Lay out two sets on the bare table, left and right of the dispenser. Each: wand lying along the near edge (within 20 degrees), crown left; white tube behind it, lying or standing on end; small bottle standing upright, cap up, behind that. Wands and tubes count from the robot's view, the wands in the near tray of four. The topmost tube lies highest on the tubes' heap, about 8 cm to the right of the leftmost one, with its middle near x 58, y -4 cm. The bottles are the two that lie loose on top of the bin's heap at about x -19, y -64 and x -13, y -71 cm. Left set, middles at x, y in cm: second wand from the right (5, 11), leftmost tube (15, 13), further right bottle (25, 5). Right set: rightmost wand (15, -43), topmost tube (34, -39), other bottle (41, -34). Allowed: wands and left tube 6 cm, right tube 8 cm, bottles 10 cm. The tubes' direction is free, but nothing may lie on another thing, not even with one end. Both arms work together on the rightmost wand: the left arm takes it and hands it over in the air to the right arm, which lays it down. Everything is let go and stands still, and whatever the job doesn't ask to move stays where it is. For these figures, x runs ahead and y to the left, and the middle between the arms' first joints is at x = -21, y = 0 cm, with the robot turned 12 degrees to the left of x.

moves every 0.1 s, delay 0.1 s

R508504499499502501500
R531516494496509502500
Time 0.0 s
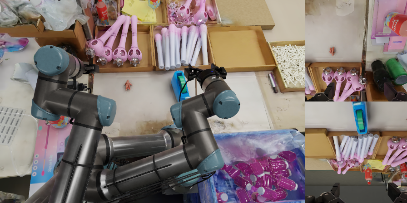C564 R552681377496555583400501495088 L433684368495588548400499492088

R565535484491519505500
R603557468485531508500
R591551470487528507500
R614566450484538510500
R586551458488529508500
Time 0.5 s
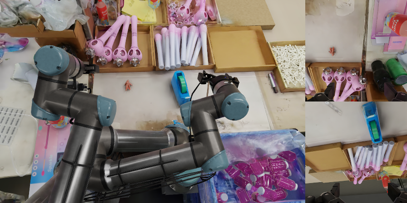C564 R574693371512564576402496518088 L433684368495588548400499492088

R607568433485540510500
R582553444488532508500
R600571414485544511500
R576555430489535509500
R587571397486547511500
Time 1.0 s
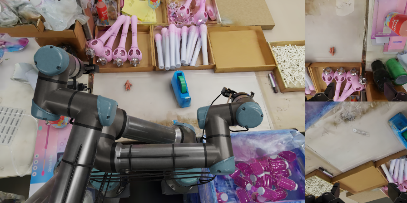C564 R600710355529575560414493551088 L433684368495588548400499492088

R564555417489537508500
R568569385487548510500
R548553409490537508500
R546564381488548510500
R531548408491537507500
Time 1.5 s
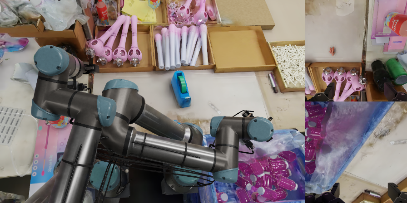C564 R622728326542584533445495583088 L433684368495588548400499492088

R525556386489546508500
R514559374489550509500
R507547397491541507500
R498546396491542507500
R490539409492538505500
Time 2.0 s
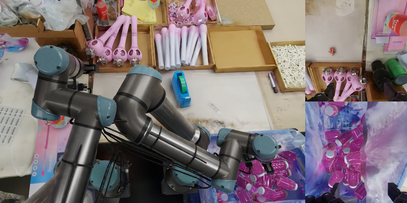C564 R630744293544590503488502599088 L433684368495588548400499492088

R488531426493531504500
R490521449495522503500
R493513469497513502500
R496507484499507501500
R498504492500504501500
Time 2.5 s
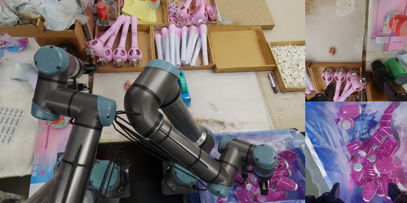C564 R628753273538591486516509598088 L433684368495588548400499492088

R499502496
R499502498
hold
hold
hold
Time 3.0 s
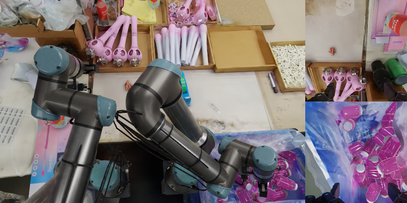C564 R627753272537591485519509598088 L433684368495588548400499492088

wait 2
R502502500
R507508498499500501500
R514518495498501503500
R521531493497502504500
R527544493496502506500
R530554494495503506500
R530561497494503506500
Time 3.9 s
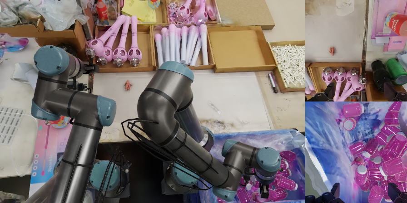C564 R631760270534592482520511597088 L433684368495588548400499492088

R527562501493503505500
R521557503494503504500
R515545504495502503500
R510531503496501502500
R506518502
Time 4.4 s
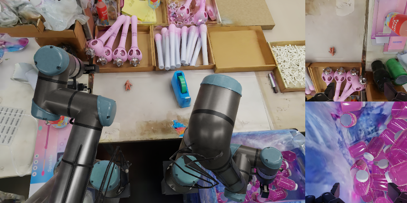C564 R638777270528593476522518596088 L433684368495588548400499492088

R504509501
R502504501
R502501501
hold
hold
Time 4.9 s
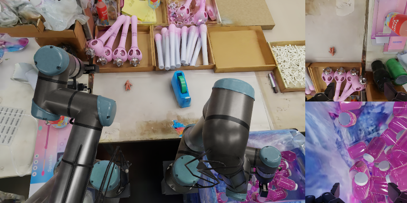C564 R639781270527593474522520595088 L433684368495588548400499492088

hold
hold
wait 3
R501505498501500500469
R503510497501500500469
R505515495500500500469
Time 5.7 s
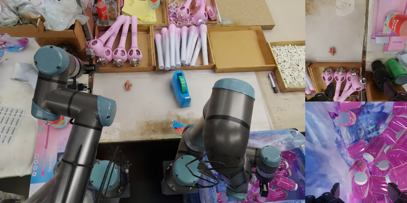C564 R640781270528593474522520595088 L433684368495588548400499492088

R506519494
R507521494500500500477
R507521493500500500493
R507521493
R507522493
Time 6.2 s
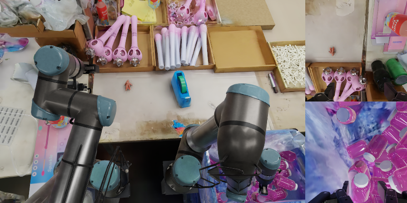C564 R642786269528593474522520595057 L433684368495588548400499492088

R507522493
R507522493
R506522494
R506522494
R506522494
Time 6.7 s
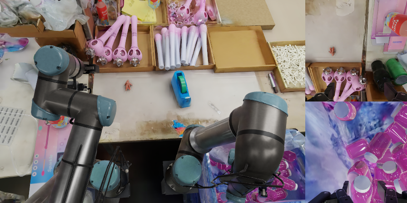C564 R644792267528593474522520595056 L433684368495588548400499492088

R506522494
R506521494
R505520494
R504515496
R502510497
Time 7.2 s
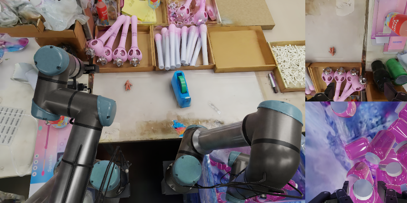C564 R646799265528593474522520595056 L433684368495588548400499492088

R501505498500500500460
R500502499500500500460
R499500500500500500460
R499499500
R499499500500500500460
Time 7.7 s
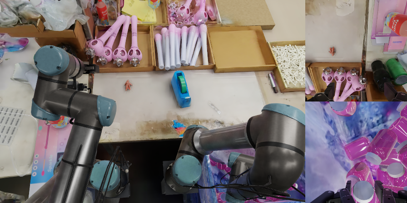C564 R646800265528593474522520595043 L433684368495588548400499492088

R499498500500500500463
R495486503500500501463
R492475506500500501463
R487456512
R483441516
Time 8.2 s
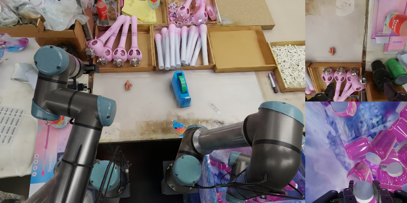C564 R646797265527593474522520595038 L433684368495588548400499492088

R483430525502500501490
R485424533503499502490
R492427545506498505490
R499431555509497507490
R506437565512497510490
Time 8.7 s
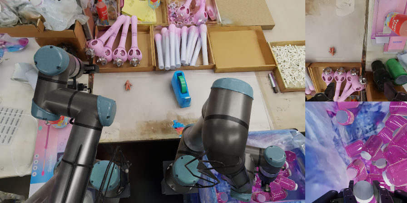C564 R642778273526594477521518596038 L433684368495588548400499492088

R505453552510497508490
R508455556511497509490
R510456558512497509490
R513453565513496511490
R515450570514496512490
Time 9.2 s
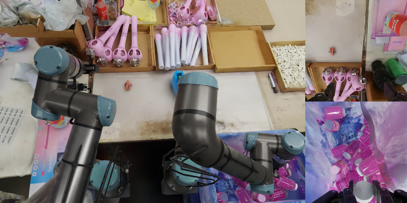C564 R644763290517598489517508598038 L433684368495588548400499492088

R516448574515496512490
R512460557511497509490
R512460558512497509490
R512460558512497510490
R512462556511497510490
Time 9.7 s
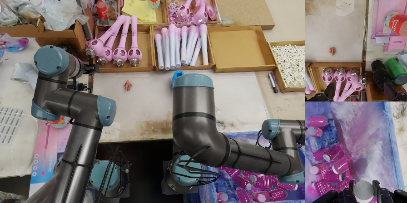C564 R649749310507600503513496599038 L433684368495588548400499492088

R512463554511497509490
R508473539508497507490
R505482526505498504490
R502490515503499502490
R501495508
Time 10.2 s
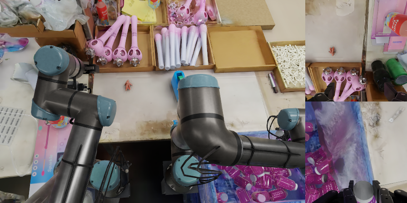C564 R652740323498599512510488599038 L433684368495588548400499492088

R500498504
R500499502
hold
hold
hold
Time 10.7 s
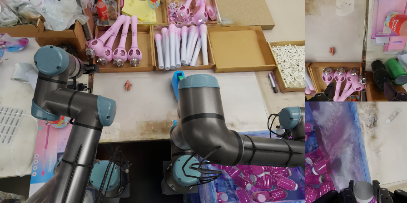C564 R652739325498599514510487599038 L433684368495588548400499492088

R499503511501500503490
R494508544505499510490
R483516591510498521490
R465524643514497533490
R467521626512498530490
R444526655510499539490
R454520616506499530490
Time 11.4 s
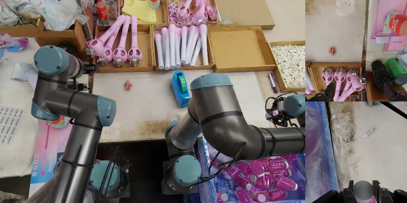C564 R646743352476594523512479597038 L433684368495588548400499492088

R430525641502500538490
R443519607500500530490
R419524628496500537490
R435518596496500528490
R417522608492501533490
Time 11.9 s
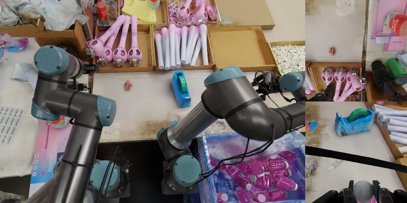C564 R628750390445579525519482597038 L433684368495588548400499492088

R436517580493501524490
R428519581491501526490
R438517567491501521490
R453513548493500516490
R469509531495500510490
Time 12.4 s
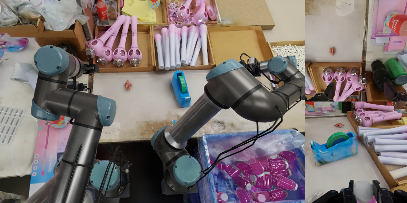C564 R607755416425563520523495597038 L433684368495588548400499492088

R483505516497500506490
R492503508
R496501503
R498501501
hold
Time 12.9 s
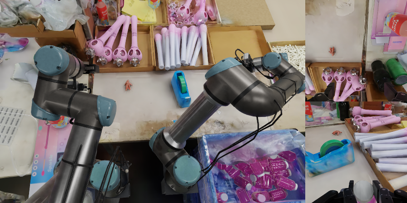C564 R601757422421558518523500597038 L433684368495588548400499492088

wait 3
R501505500
R501510500
R501515500
R501519499
R500520499
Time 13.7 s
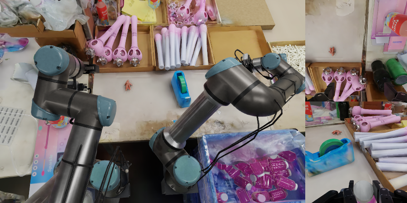C564 R601759422421558518523500597038 L433684368495588548400499492088

R500521499
R500520499
R500520499
R501515500
R501510500
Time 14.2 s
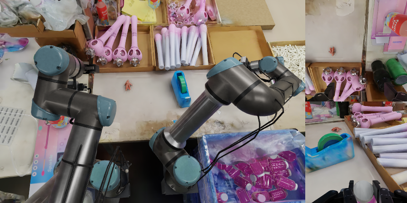C564 R601765422421558518523500597038 L433684368495588548400499492088

R501506500500500500525
R500504499500500500525
R500503499500500500525
R500502499500500500525
R500490500500500499525
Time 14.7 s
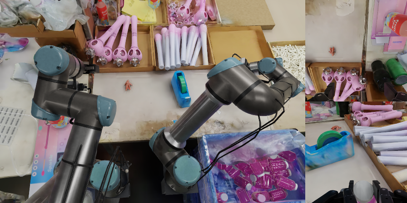C564 R601767422421558518523500597046 L433684368495588548400499492088

R501478500500500499509
R498459502501499499485
R496442506501498498485
R488433515503494496485
R480430524504489493490
